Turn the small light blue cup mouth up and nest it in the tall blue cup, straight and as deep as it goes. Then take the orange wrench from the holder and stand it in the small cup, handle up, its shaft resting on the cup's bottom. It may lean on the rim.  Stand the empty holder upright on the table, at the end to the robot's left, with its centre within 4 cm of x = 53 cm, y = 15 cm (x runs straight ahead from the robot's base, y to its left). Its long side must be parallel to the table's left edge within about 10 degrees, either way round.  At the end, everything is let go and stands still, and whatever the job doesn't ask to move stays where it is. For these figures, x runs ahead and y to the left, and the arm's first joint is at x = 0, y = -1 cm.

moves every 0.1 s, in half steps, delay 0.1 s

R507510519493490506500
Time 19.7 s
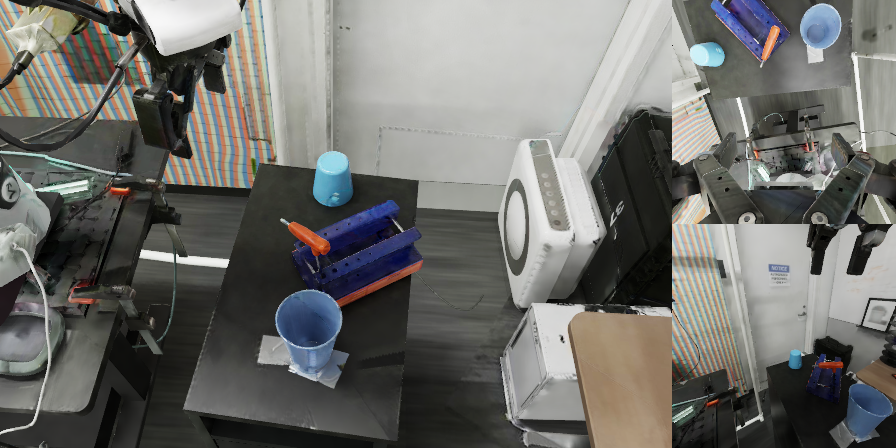C553 R463603360496599512473510404088e351523385

R512522536487480512500
R521540565475464521500
R531552585464452528500
R537560600459446534500
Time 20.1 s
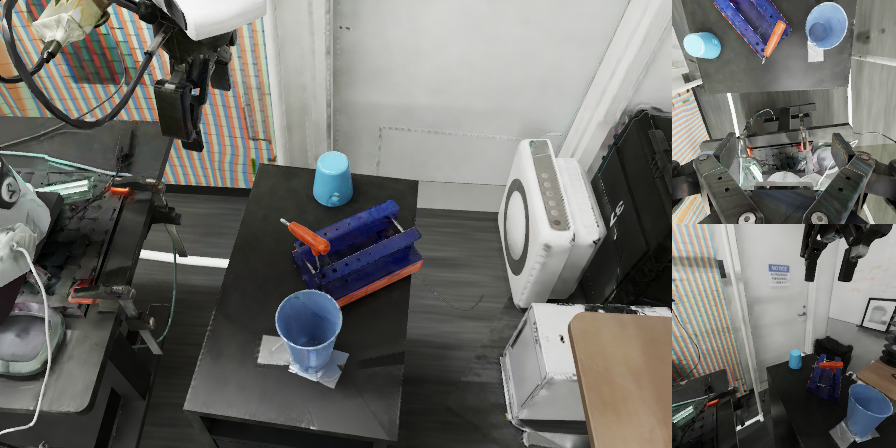C553 R465606365490599504483503401088e355523386

R542562605456444537500
R546564604454444539500
R549566601454444539500
R551568598454446537500
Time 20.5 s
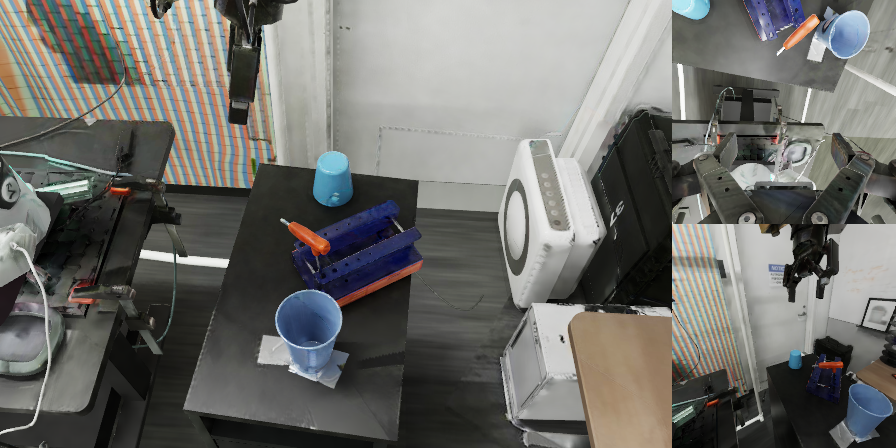C553 R470616382477595478515481403088e369524389

R554570595454446537500
R554570593454446537500
R555572591454446537500
R557574588454446537500
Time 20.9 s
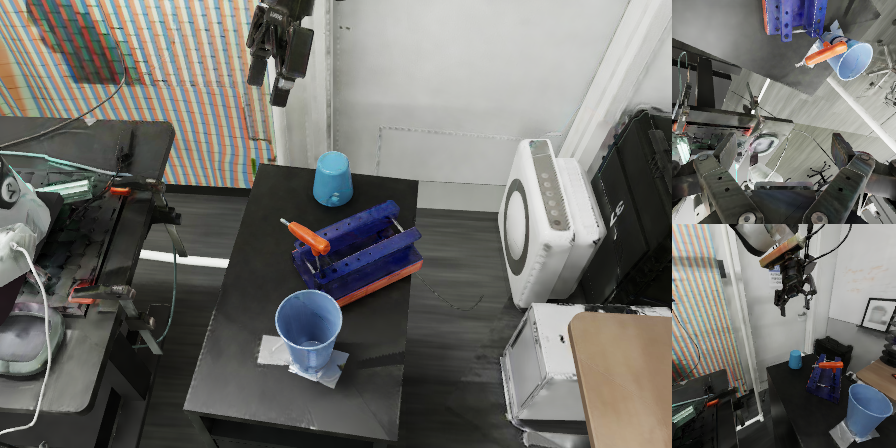C553 R475627398472582450548466419088e389529395

R556574587454446537500
R557576582454444537500
R556578580454442537500
R556580580454442539500
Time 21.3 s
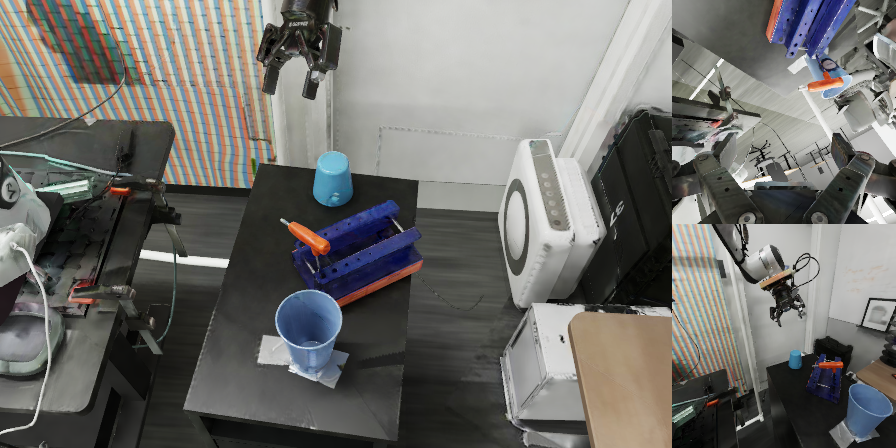C553 R481639411479563425574461446088e407540406

R556584580454442539500
R555588576453444539500
R554592571453444539500
R549598551452444538500
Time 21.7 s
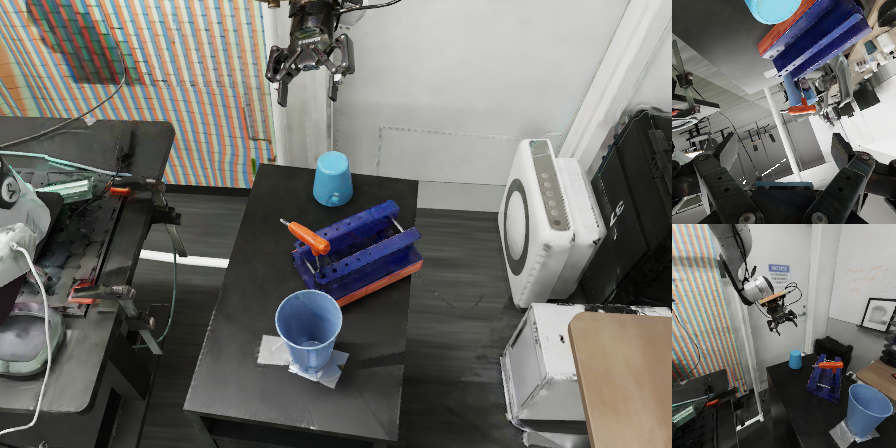C553 R488653422496541409593467481088e418557420

R547600535452444538500
R540600512453446535500
R536596495455448535500
R529580486462456529500
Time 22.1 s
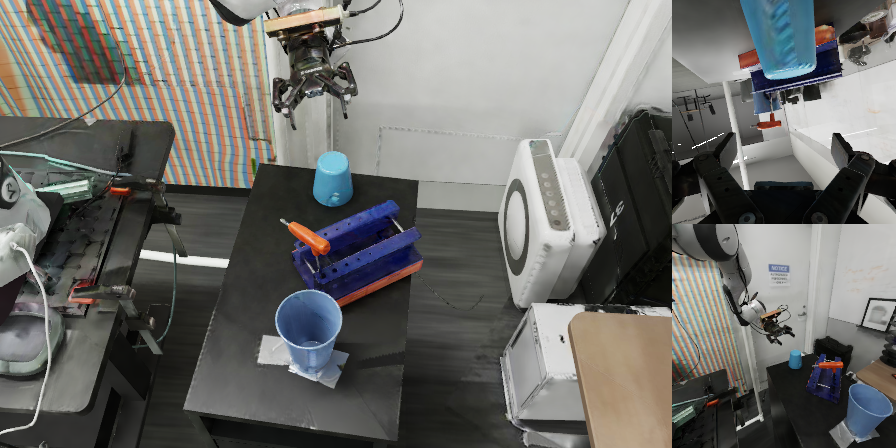C553 R493669428518521404598484515088e422573431

R526568481469462525500
R517538485480476518500
R512514491489484511500
R510496497495492505500
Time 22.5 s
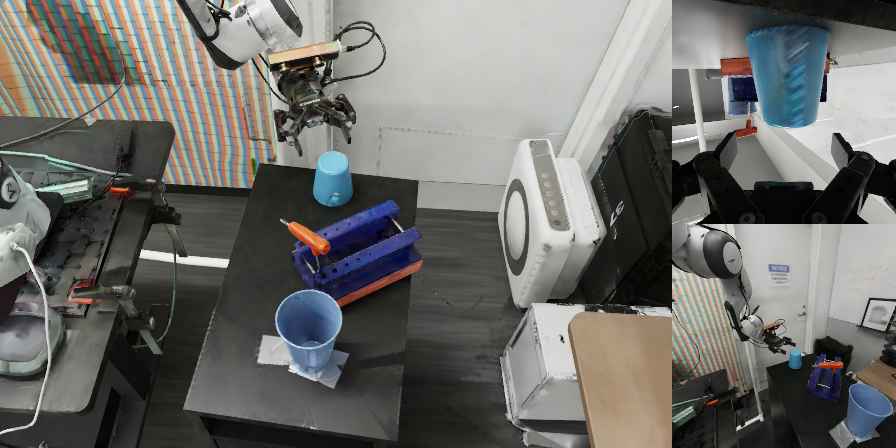C553 R495681425532509406595498532088e423582435

R509490502499494504500
R506490500499494502500
R506490500499494502500
R504490499
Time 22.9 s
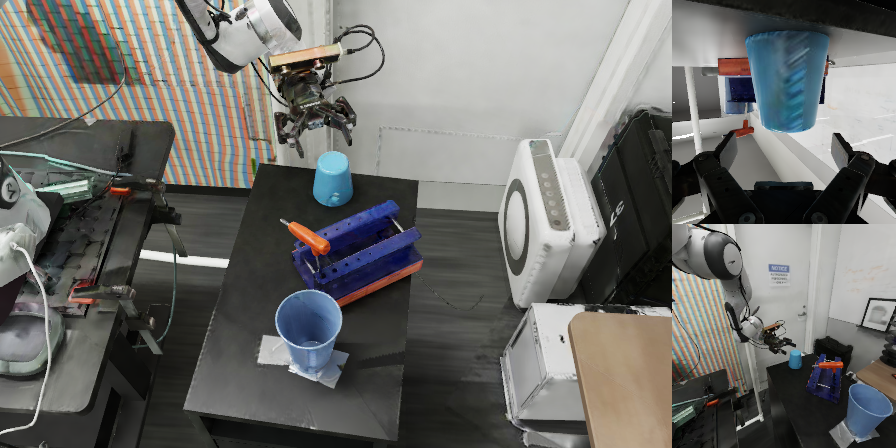C553 R496681425533509406594499533088e423582435

R501490498
R499492498
R497496497
hold
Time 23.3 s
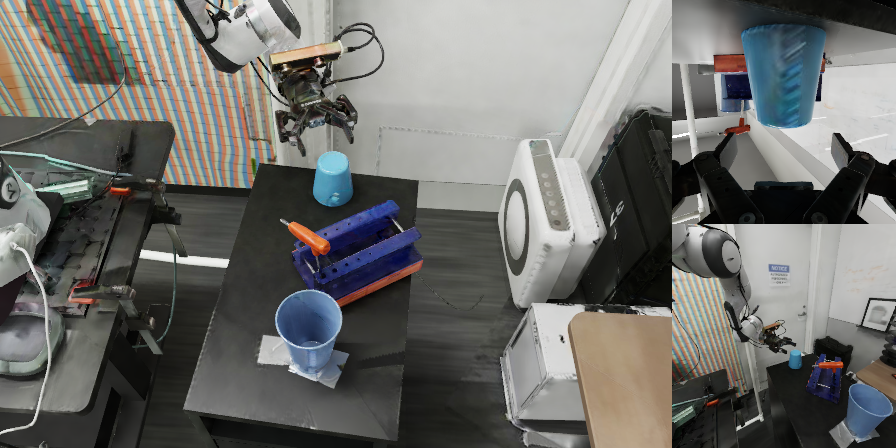C553 R497680426535508407594500535088e423581435

hold
hold
hold
hold
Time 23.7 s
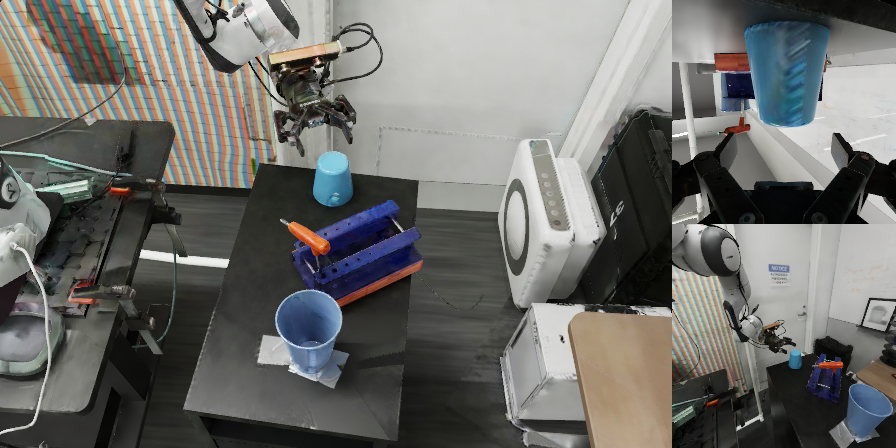C553 R496680425535508407594501535088e422580435

hold
R508518490
R513534478
R515550469
R515562463
R512568468
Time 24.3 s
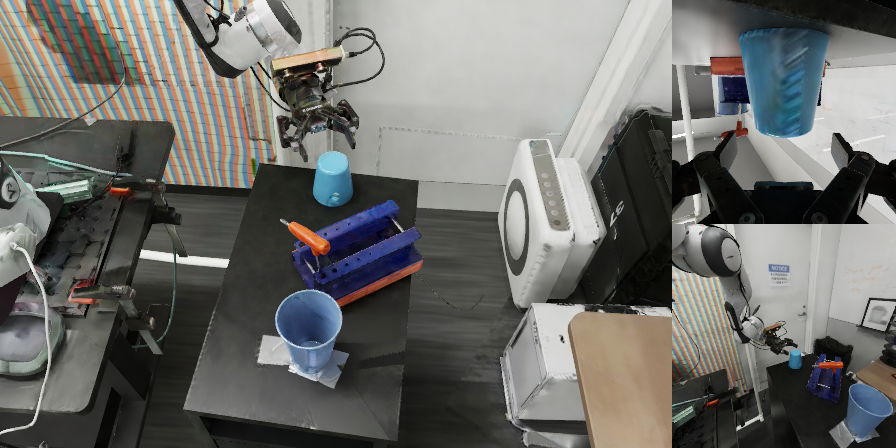C553 R498682423536509407593501536088e423581435

R509568473
R508566483
R507562494503504495500
R506550500503504495500
